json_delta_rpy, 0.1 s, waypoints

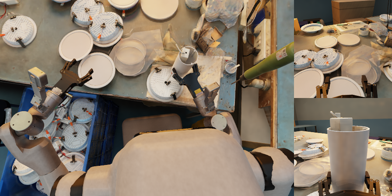R 354 -137 124, 94 35 3, 35 -94 -1, 70. L 380 257 185, 76 -60 -25, -61 -79 1, 70. Camera 127 42 778, 18 -2 -98, -12 -99 0

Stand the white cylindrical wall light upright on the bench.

{"right": {"position": {"x": 34.8, "y": 56.9, "z": 13.7}, "rotation": {"roll": -0.2, "pitch": -0.5, "yaw": 8.0}, "grip": 0.84}, "left": {"position": {"x": 4.6, "y": -56.7, "z": -1.4}, "rotation": {"roll": -3.6, "pitch": -5.1, "yaw": -4.4}}}
